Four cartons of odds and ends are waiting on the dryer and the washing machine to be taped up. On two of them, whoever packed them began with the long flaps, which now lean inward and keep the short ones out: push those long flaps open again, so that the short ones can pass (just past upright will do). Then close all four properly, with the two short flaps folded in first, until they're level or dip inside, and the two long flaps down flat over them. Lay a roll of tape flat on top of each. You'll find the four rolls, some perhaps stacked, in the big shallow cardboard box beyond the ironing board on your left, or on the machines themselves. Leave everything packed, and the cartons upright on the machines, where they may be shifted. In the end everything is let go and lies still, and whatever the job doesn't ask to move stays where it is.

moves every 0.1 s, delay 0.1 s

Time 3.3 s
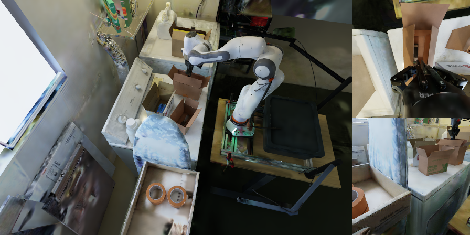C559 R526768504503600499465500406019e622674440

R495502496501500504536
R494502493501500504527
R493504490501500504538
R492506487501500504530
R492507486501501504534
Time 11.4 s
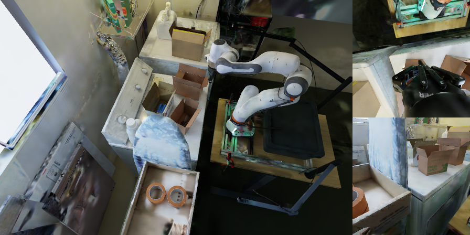C559 R562768490499600499463499407000e659686422

R444500521
R446518520
R451531518
R464534513
R475531509
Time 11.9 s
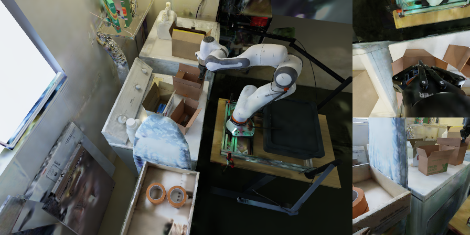C559 R546770495499600500464500407000e647679430

R485506507
R491483506
R494464507
R498457505
R501467501
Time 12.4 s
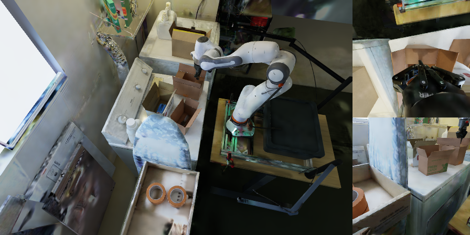C559 R541769500500600501463501407000e639676434

R502479497
R503491494498497500500
R504498492498497499500
R504500492498497499500
R504499493498497499500
